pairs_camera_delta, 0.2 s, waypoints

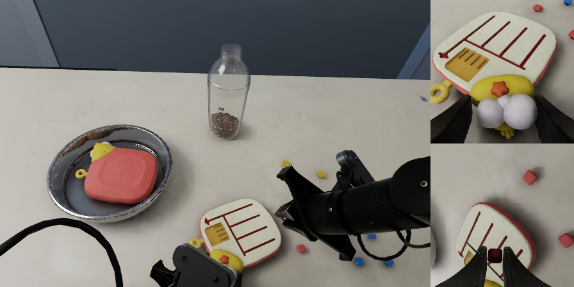R 118 121 487, -46 26 85, 61 79 9, 12. L 8 208 472, 41 -15 90, 85 41 -32, 57. Camera 509, 4 -68 -73

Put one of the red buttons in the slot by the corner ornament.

R: position x=-2 y=+8 z=-1 rotation rx=-5.1 ry=-0.6 rz=+1.6 grip=-12 | L: position x=+0 y=+0 z=+0 rotation rx=+0.1 ry=+0.0 rz=+0.0 grip=-41
